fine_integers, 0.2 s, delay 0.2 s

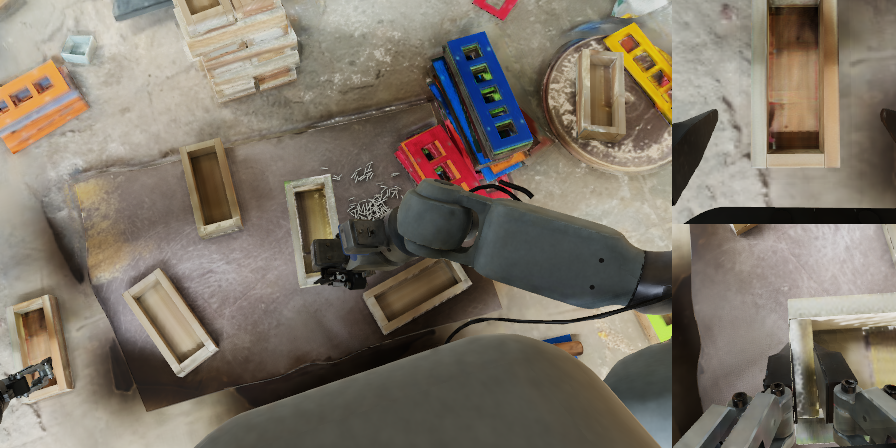R 315 -24 177, 8 54 -84, 99 -15 0, 13. L 336 502 102, 45 0 -89, 0 -100 0, 100. Camera 104 11 1201, 27 -9 -96, -30 -95 0
31549,-2420,17735,-20483,-17647,-6013,1290,33572,50174,10217,30566,-9,7250,10043

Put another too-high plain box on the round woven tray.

35906,-14348,18141,-23092,-14958,-6854,0,33587,50195,10232,30575,-15,7238,10114
